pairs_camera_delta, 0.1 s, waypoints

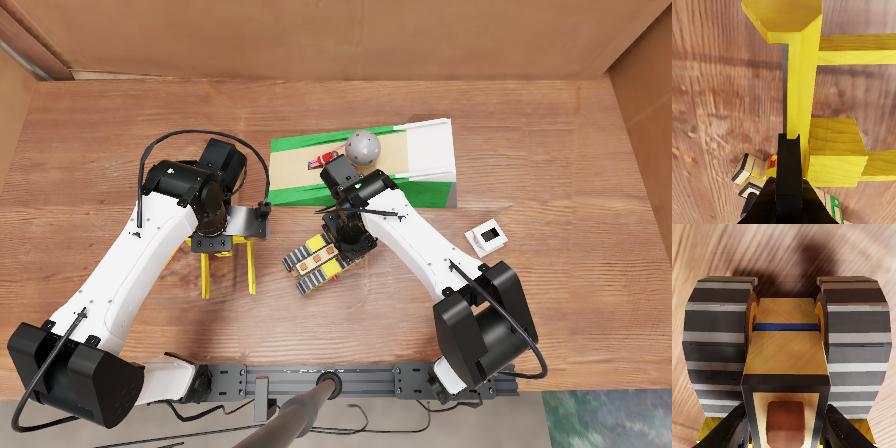R 4 46 785, -25 40 88, 53 82 -22, 31. L -229 19 727, -18 26 95, 8 96 -25, 8. Camera 850, 0 -33 -95

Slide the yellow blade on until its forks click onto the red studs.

R: position x=+3 y=+14 z=+12 rotation rx=-2.3 ry=+1.6 rz=-0.2 grip=-31 | L: position x=+0 y=+22 z=-13 rotation rx=+1.0 ry=-0.9 rz=-16.5 grip=-8
